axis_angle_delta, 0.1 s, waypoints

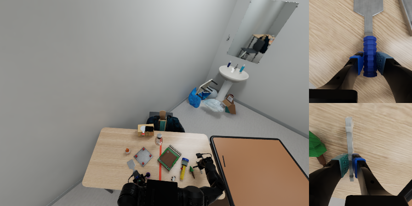R 268 -366 55, 1 0 -100, 27 -96 1, 7. L 180 179 24, 51 35 -78, 57 -82 0, 20. Camera -75 47 1195, 70 1 -72, 4 -100 2

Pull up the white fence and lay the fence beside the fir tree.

right position: 0.0 0.2 -0.5; rotation: 0.76 0.47 0.44 0.3; gripper: 0.0
left position: 0.0 0.0 0.0; rotation: -0.49 0.63 0.60 0.4; gripper: 0.0
